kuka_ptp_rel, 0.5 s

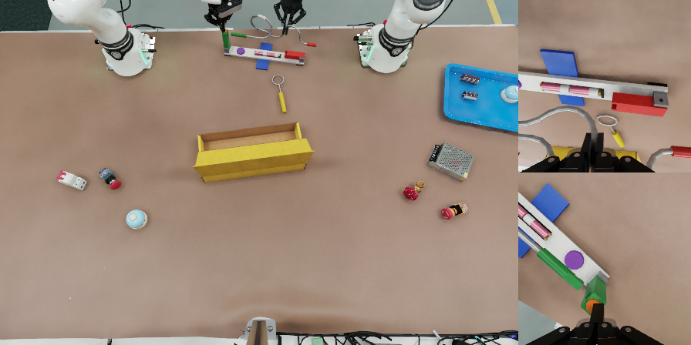R joints 57 -13 43 -153 15 142 53, -64 -129 128, 0 -2 -100, 57 -82 2, 1. L joints -99 4 -21 -147 58 124 22, -58 114 115, 65 -21 -73, 15 98 -15, 8. Camera 875 20 1044, -35 -1 -94, 0 100 -1

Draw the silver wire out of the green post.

R: GRIP(0.0)
L: PTP_REL {A1 0.17, A2 0.10, A3 -0.11, A4 0.03, A5 0.08, A6 0.02, A7 -0.01}
L: GRIP(0.0)
